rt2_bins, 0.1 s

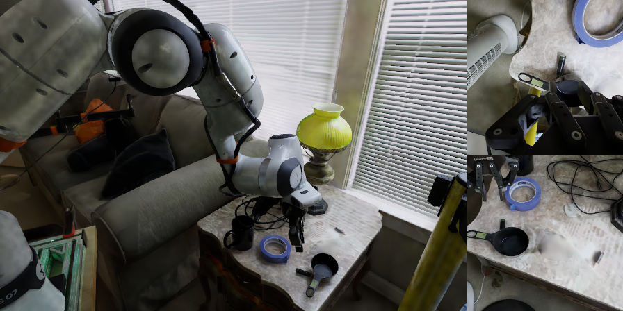R 663 15 125, 14 -20 -97, 68 73 -5, 35. Camera 241 -444 717, 36 82 -45, 91 -41 0

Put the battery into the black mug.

0 129 126 128 129 127 126 155
